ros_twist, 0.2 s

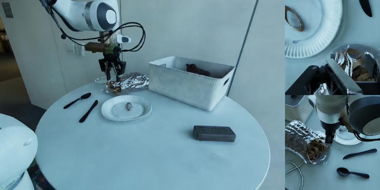R 518 45 101, 1 -2 -100, 4 100 -1, 53. Camera -59 -349 354, 83 34 -44, 39 -92 3

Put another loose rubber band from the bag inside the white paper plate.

twist: {linear: {x: 0.013, y: 0.027, z: 0.003}, angular: {x: 0.00, y: 0.00, z: 0.01}}
gripper: {position: 0.053}
